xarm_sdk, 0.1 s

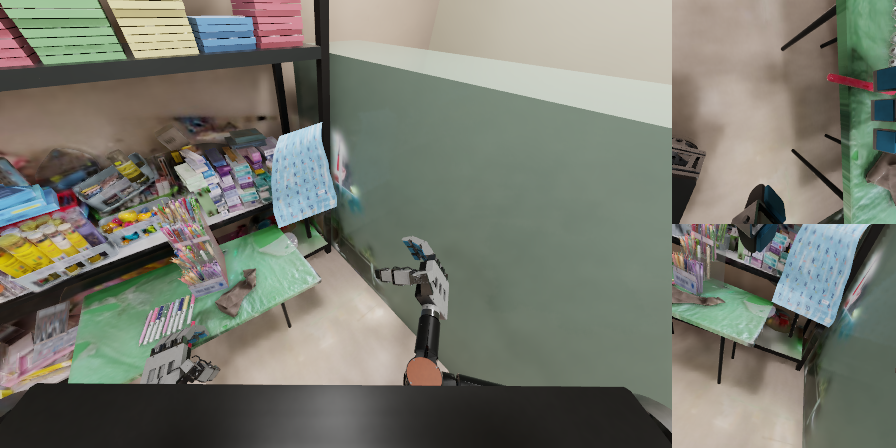R 532 -169 320, 40 72 -57, -63 66 40, 140, tips -102 -33 150, -162 -198 129, -134 -218 126, -104 -235 124. L 348 408 65, 6 -16 -99, 61 79 -10, 113, tips -103 46 145, -139 178 140, -109 192 140, -81 210 137. Base. Camera 127 -2 885, 73 0 -69, 0 -100 1
right.set_servo_cartesian([531.9, -169.2, 320.2, 144.6, 45.9, -163.6])
right.set_gripper_position(838)
right.move_thumb(-101.7, -33.4, 149.6)
right.move_index(-162.1, -198.3, 128.7)
right.move_middle(-134.2, -218.2, 125.5)
right.move_ring(-104.1, -235.0, 123.9)
left.set_servo_cartesian([348.3, 408.1, 64.9, -174.5, 8.3, 143.0])
left.set_gripper_position(665)
left.move_thumb(-102.9, 45.6, 144.7)
left.move_index(-139.3, 177.9, 140.3)
left.move_middle(-108.7, 192.0, 139.7)
left.move_ring(-80.9, 210.3, 136.7)
base.move(0.0, 0.0, 0.0)

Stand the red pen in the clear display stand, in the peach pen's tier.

right.set_servo_cartesian([531.8, -169.0, 320.1, 144.7, 45.8, -163.6])
right.set_gripper_position(847)
right.move_thumb(-101.7, -33.6, 149.6)
right.move_index(-161.8, -197.8, 129.0)
right.move_middle(-133.7, -217.5, 126.0)
right.move_ring(-103.9, -234.6, 124.1)
left.set_servo_cartesian([349.7, 412.6, 64.1, -175.2, 7.7, 144.3])
left.set_gripper_position(379)
left.move_thumb(-101.3, 57.0, 140.3)
left.move_index(-113.5, 138.0, 142.8)
left.move_middle(-85.8, 153.6, 141.1)
left.move_ring(-55.6, 164.2, 136.5)
